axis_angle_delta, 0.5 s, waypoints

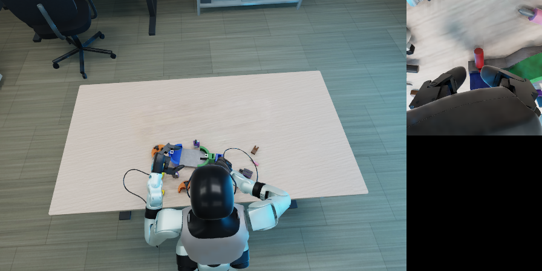R 274 -51 42, 49 -9 -87, 27 96 5, 20, tips -11 68 125, -10 95 123, -47 42 56. L 266 121 226, 26 -94 -22, 91 15 40, 61, tips 14 45 127, 16 116 132, 46 40 54. Camera -112 27 1105, 47 -1 -88, -5 -100 -2

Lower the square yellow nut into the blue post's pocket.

right position: 1.5 -12.6 8.8; rotation: 0.30 0.68 -0.67 26.1; gripper: 2.6; thumb: 0.0 0.1 0.0; index: 0.0 0.0 0.0; middle: 0.0 0.0 0.0
left position: -4.0 7.7 0.9; rotation: 0.95 0.29 -0.12 35.3; gripper: 2.7; thumb: -0.3 1.6 -0.1; index: -0.4 -1.6 -0.2
